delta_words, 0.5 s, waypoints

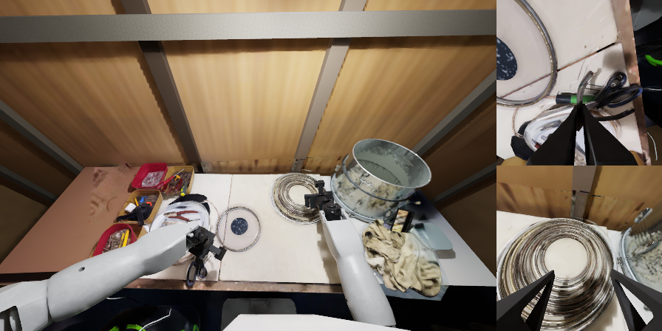R 352 736 438, 8 62 78, 99 -17 3, 89. L -193 780 189, 1 100 0, -44 1 -90, 8. Base. Camera 861, -1 75 66, 100 1 0

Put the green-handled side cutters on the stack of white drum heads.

R right 0 open 1 L left 124 down 1 away 52 ccw 17 tipleft 1 close 8
